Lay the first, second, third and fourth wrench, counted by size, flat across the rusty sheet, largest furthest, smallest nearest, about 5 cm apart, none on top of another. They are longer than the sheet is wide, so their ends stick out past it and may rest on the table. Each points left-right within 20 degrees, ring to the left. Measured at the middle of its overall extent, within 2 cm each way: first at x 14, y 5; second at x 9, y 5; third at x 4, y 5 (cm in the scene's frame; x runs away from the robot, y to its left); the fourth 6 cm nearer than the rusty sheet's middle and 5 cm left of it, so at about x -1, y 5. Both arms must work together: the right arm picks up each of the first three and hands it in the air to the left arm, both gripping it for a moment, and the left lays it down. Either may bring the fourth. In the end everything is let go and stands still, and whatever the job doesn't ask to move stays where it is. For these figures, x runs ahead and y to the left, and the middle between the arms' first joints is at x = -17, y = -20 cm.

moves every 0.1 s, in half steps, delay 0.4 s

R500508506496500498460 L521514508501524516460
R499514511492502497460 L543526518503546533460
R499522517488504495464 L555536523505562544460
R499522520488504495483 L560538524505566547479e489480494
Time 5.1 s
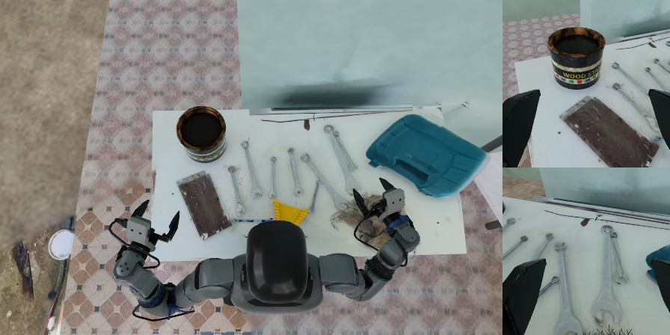C571 R584737319461528588592503539082e578745250 L447718299533526591594496467082e448737239

R500526524486504494494 L560540524505566547492e479470500
R500530527485504492500 L561536523505566547500
R500536530481504490500 L563534522508568544500
R498540531478504490500 L557538521506566546500
R500542533477506489500 L557540521503566545500e467448544
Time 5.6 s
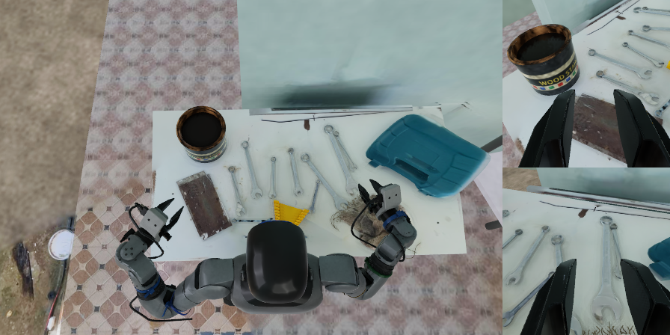C571 R583740322463535586593504538034e579744251 L457724303556537574574518435029e447736240

R500544533477506489500 L556542520503566545500e465432548
R500542530478506490500 L557540521503564543500
R501540526479506492500 L557536521505564539500
R503534521482506492500 L554540521505564541500
R505530520484506491500 L550548517501564543500
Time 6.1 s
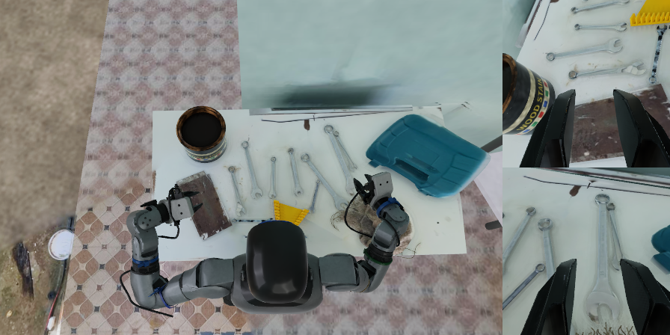C571 R583749328468550581594504535034e581743257 L470733308569559542522538410028e440727248

R503528519484506491500 L545556514498562542500e519494599
R503524516485504492500 L539566508493562546500e531522601
R505522512488504492500 L531572504493562549500
R504520510488504492500 L526566508499562550500
R504510507493504495500 L519562512504562550500
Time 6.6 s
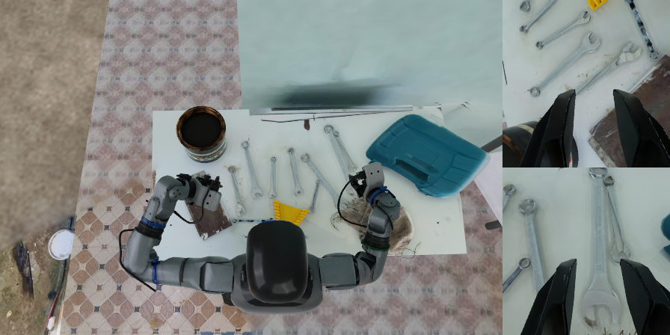C571 R582757333474563573595503531034e582742263 L483739314560579513463542417028e438715266

R505500506 L516560515504562550500
R507494505 L514562512503562548500
R504492504 L512562511503562545500
R503490506 L505538509504540529500
R503490506 L500512508504518513500
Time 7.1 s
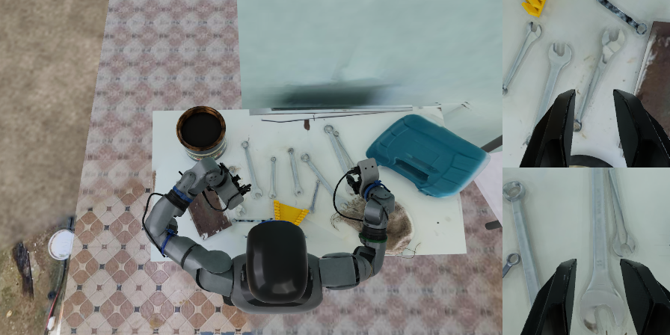C571 R582762335478571567596503529034e582741266 L492753316529595489417520448028e447718286

R503492506 L498494510
R503494503 L507488510506502497500
R503496503 L509486510506502497500
L509486510506502497500
L507488507
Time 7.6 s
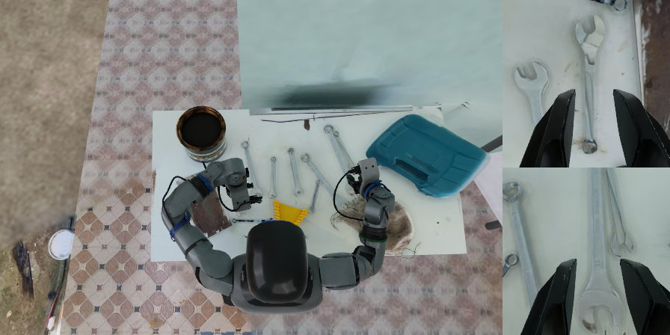C571 R582762335478571567596503528034e582741267 L492763316501599484403497476028e456716296

L504492504
L504494504
L503496503
hold
hold
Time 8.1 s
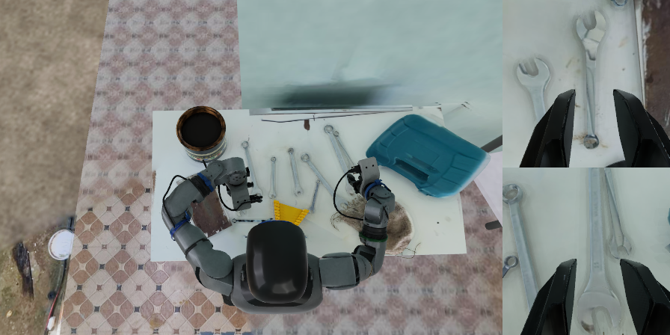C571 R582762336479571568596502528034e583741267 L493762317501599486403497477028e457716296

hold
R498530504500498500500 L495530515
R495560510 L489560529
R495572507 L484576530
R494566503499496499500 L481572520
R497550500 L485558508e512504505
R496540498 L487546501e507498505
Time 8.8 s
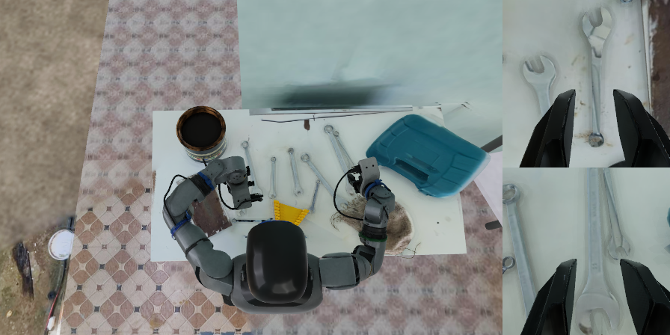C571 R583764336479570568596502528034e582741267 L494764319503599486402500478028e458716296

R495526497 L489530497
R493514495 L492518497
R492508497499498501466 L495508497500500503472
R492508497499498501466 L495508497500500503472
R492508497499498501480 L492508497498500504487
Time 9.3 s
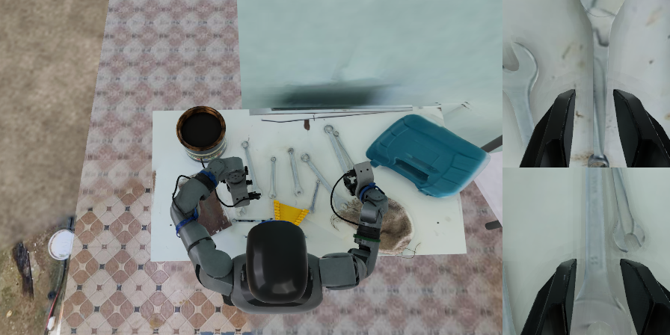C571 R583775337479570568596501529034e578744265 L492776322503599487403500477028e462720298

R493506495499500501485 L492508497498500504491
R493506495499500501485 L493506495497500503491
R495506497499500501485 L493506495499500501491
R496506496 L495506497
R497506497 L496506496
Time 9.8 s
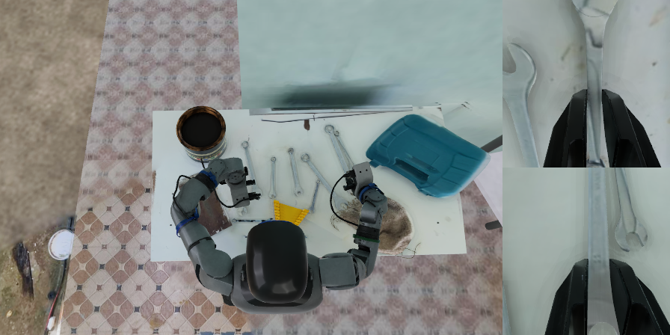C571 R583776337479570568596501529016e578745265 L493777322503599487403500477010e462720298

R497506497 L493506495
R497504497 L496506496
R499504496 L495506497
R499504496 L495506497
R500504497 L495506497
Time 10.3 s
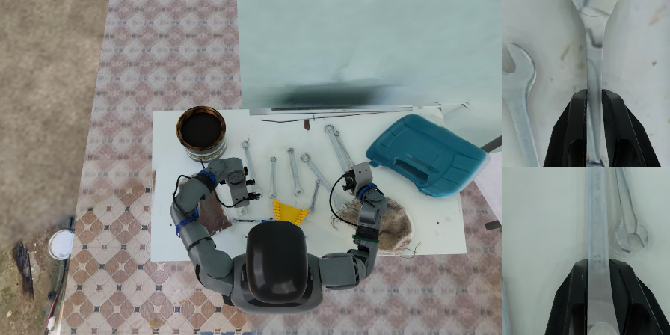C571 R583776337479570569596500529016e578745265 L492777323504599487403501478010e461719298

R499504499 L495506497
R499504499 L496506496
R500504497 L496506496
R500504497 L496506496
L495506497
R500504497 L495506497
L496506496
R499482499 L496480496
R499458499 L496454496
R482430495499490501490 L485418486499486501491
R469402498506480497490 L484394482502472496491
R429410496511460498490 L468416467500452494491
R398432492513446499490 L464448454502440493491e434448441
R383458484510440499490 L456476451500434494491e438456432
R383468481510438499490 L453494448500434494491
R384472478510438499490 L455504449500434494491
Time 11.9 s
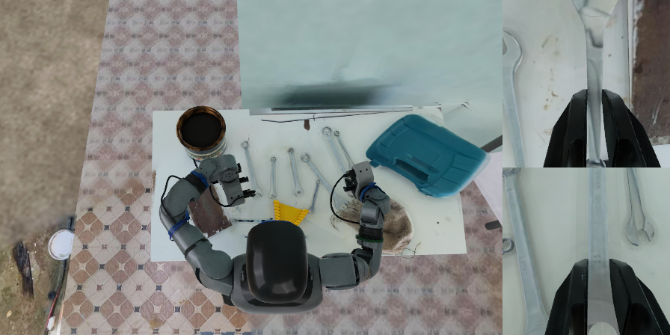C571 R579768333474574563594504534016e581742265 L486765320501599487406496465010e454713294

R382472480513438499490 L449502452502432496491
R382472480513436499490 L449502455502432496491
R384474478513436499490 L447502453500432497491
R391476477511440501490 L449510455500432497491
R396480478508444500490 L446516455500432497491
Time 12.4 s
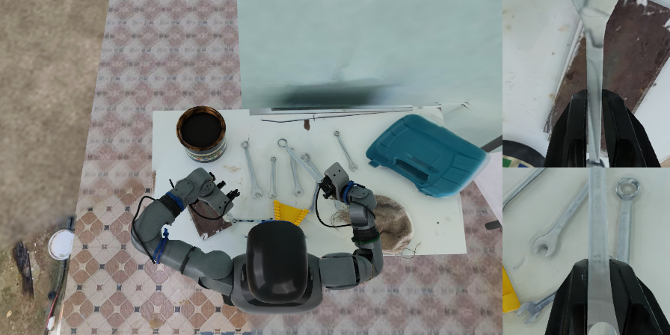C571 R554764327449572546572506570016e582741267 L472761309508599490436497423010e442705278

R413482481508454500490 L454536461501440499491
R426484486508460500490 L462552467501450499491
R458486495508476503490 L480558481501470499491
R480482505508488503490 L486552491501484499491
R494482511510496502490 L493542498501494499491
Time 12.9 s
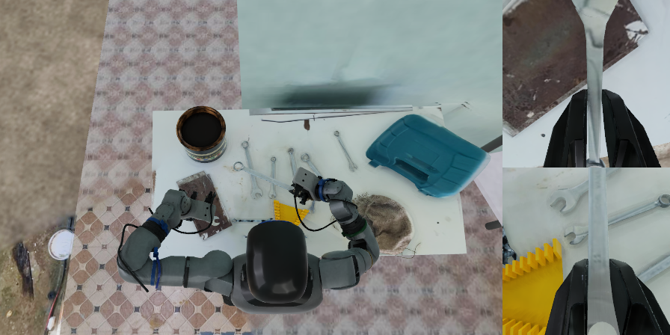C571 R531761321433571522536505593016e580740275 L459763299512599496485498401010e438699262

R494480511510496502490 L496534498
R495480512511496503490 L497518500
R495478512511498503490 L497508500
R497482511508498503490 L499502499499498501518
R498488507506500500490 L499502499500498503518
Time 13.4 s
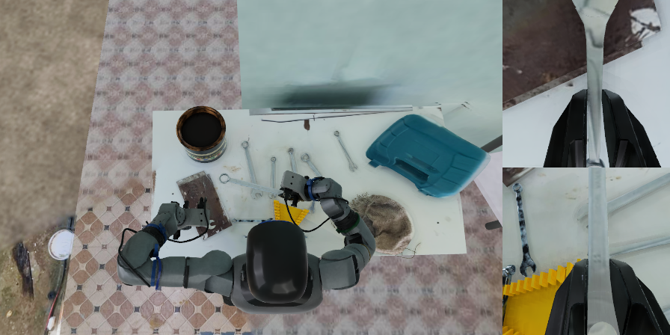C571 R524762318431571513524506597016e578739279 L455774295514599499502499400010e438700262

R500494506 L499502499499498501513
hold
hold
hold
hold
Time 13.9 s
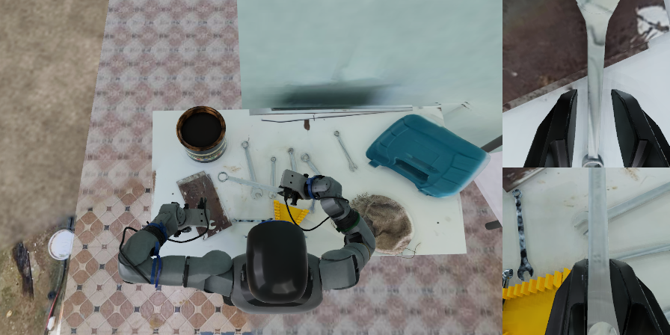C571 R523760320430570514522502597016e578739280 L455776295513599499503498400026e438701262

L500466500
L500434503
L526402517501504499500
L551390530500510497500
L585416553500514500513
L605446569499516501513
L618468580499516501507
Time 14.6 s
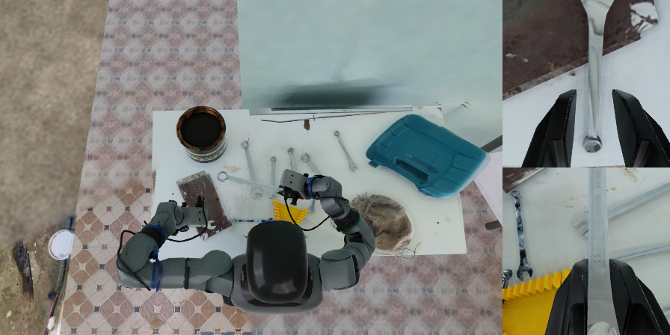C571 R523759320430570515523502597016e578739280 L455769296512599499503499400027e438699262

L609472585501510501500e555546636
L600476587503508503500e573532620
L597474590507506502500
L574474579508504503500
L559484563503504503500
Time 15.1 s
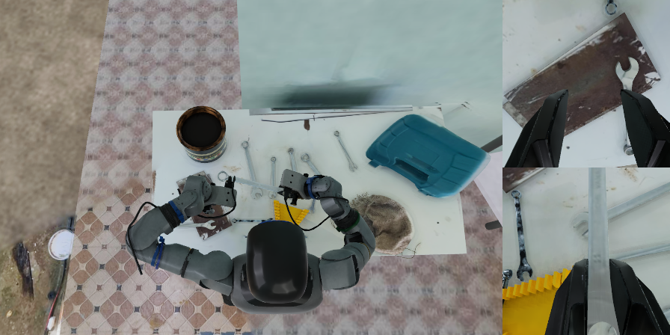C571 R523759320430570515523502597016e578739280 L478755309514599495486497401039e442703278

L528488540
L510490523e516482509
L497490511e500482500
L501490504
L503492503
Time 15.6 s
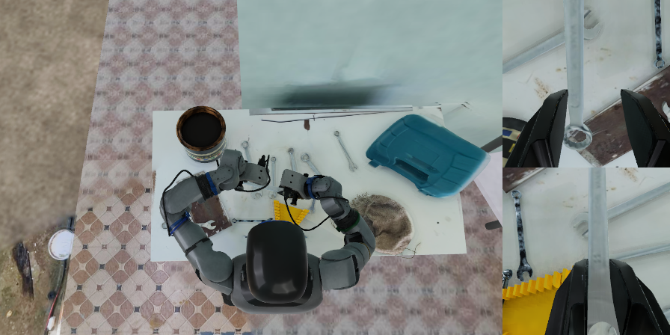C571 R523759320430570515523502597016e578739280 L498752324513599494478497402039e458707297

L503492506
L503492506
L503494503
hold
hold
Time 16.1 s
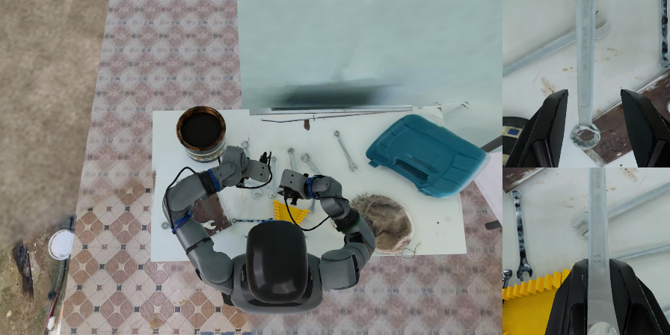C571 R523759320430570515523502597016e578739280 L498751325512599495479497402039e460705298

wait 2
L513526499
L527552500501504499500
L524562497
L514554501
L504530504501498501461
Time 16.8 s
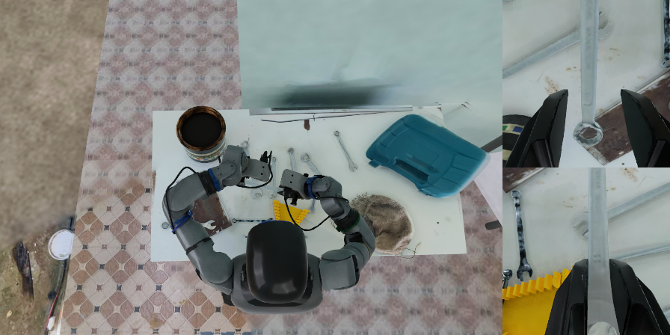C571 R523759320430570515523502597016e578739280 L498751326512599496479499402039e460705299

L500514503501500501461
L497506503501500501476
L497506500499500501486
L497504500499500501486
L496504498499500501486
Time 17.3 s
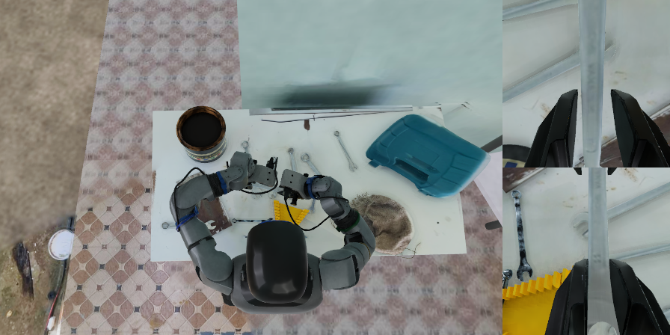C571 R523759320430570515523502597016e578739280 L503760325514599495477499403020e463710300

L496504498
L497504500
L497504500
L497504500
hold
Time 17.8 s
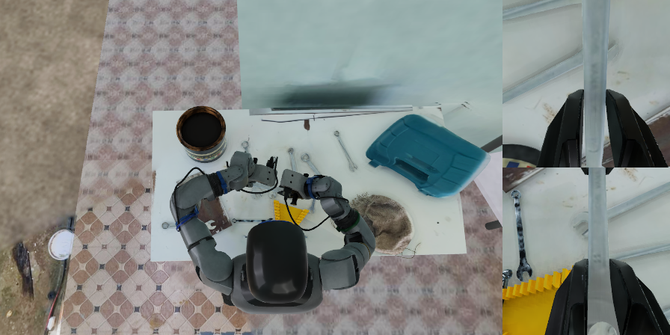C571 R523759320430570515523502597016e578739280 L503761326514599496477499403015e463710300

hold
hold
hold
R500500500501498501520
R500500500501500501520
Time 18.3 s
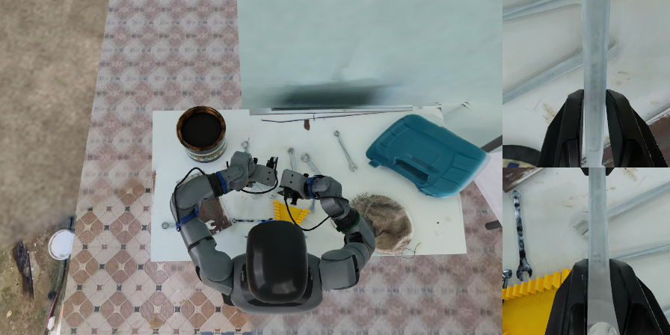C571 R523760320430570515523502597016e578739280 L503761326514599496477499403015e463711300

R501502499499500501515
R503506497 L508488503504502496490
R502506496 L508488503504502496490
R502506496 L508490503
R502504496 L505494503
R523484496499502499500 L504496502
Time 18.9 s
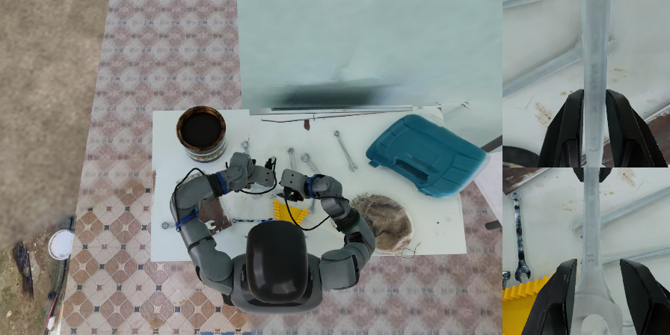C571 R523759320429569516522500598033e578739280 L501763325512599494478496403015e463711300

R546464494500506500500
R584470497500526500500 L476500500500496500490
R609484504501546501500 L450500499500492500490
R621504515503560500500 L415502496500488500490
R621512523506564500500 L394504493499488499490
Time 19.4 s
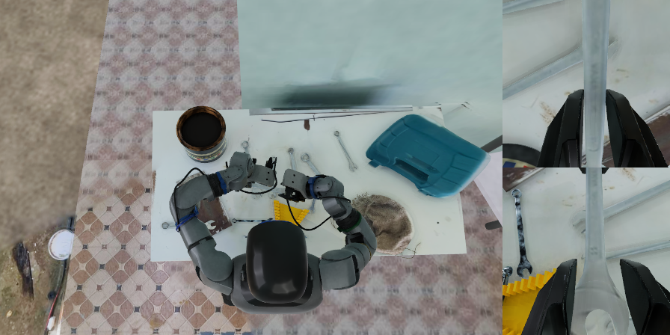C571 R526758320430570515523502597033e579739278 L502761325513599496477499403015e462711299

R618520526506566500500 L376504493499486499490
R619522528507566499500 L371504495497486497490
R605520524506556497500 L368506506497486497490
R591518520504548496500 L365506514497484497490
R556510511502528496500 L372518529499486499490
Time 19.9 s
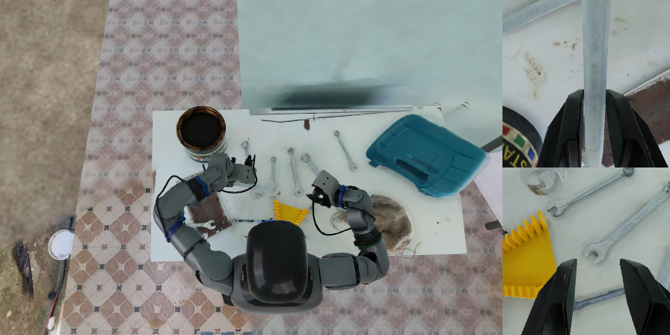C571 R549759320440570538557505582033e585739265 L485761326513599498487500401015e452710293

R528506504500514497500 L375528534499486499490
R511504501 L411550529499490499490
R508502500 L438564515499492501490
R507502499 L466546501
R504502499 L478520496
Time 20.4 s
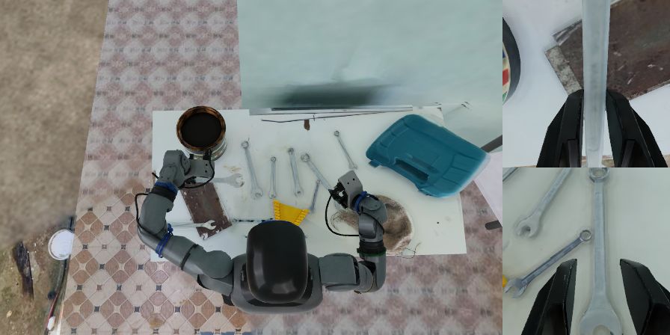C571 R567763324457569558582503558033e583741257 L457763330515599499499499400015e445709285

R504502499 L485506492
L490506492
L490506492
L489506491
L492506491
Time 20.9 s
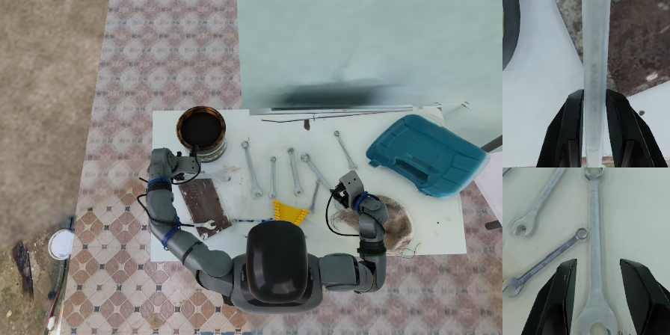C571 R568763324458570558582502556033e583741257 L448771334515599500503500400015e449715289

L496506493
L497502497
hold
hold
hold
